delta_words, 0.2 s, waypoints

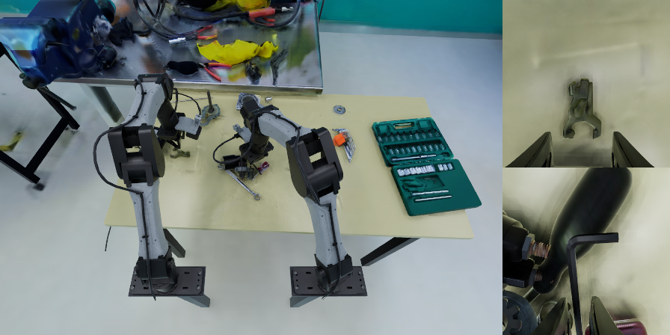R 0 809 515, -17 98 4, 80 11 59, 16. L -254 757 564, 11 99 -5, -17 -3 -98, 40. Camera 845, 0 86 51, 100 1 0

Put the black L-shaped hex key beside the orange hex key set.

R down 2 near 1 tipaway 0 close 1 L left 1 up 4 away 2 tipaway 1 open 1
